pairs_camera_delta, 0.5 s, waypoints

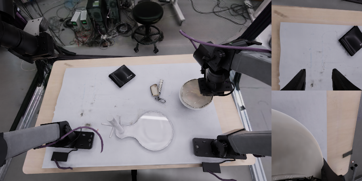R 318 14 549, 35 44 83, 94 -11 -33, 7. L -293 -131 473, 16 2 99, 98 -13 -16, 32. Camera 616, -3 -43 -90

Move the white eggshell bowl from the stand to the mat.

R: position x=+3 y=+10 z=+35 rotation rx=+0.3 ry=-0.2 rz=-1.1 grip=-7 | L: position x=+51 y=+17 z=+35 rotation rx=-0.5 ry=+11.1 rz=-14.5 grip=-1
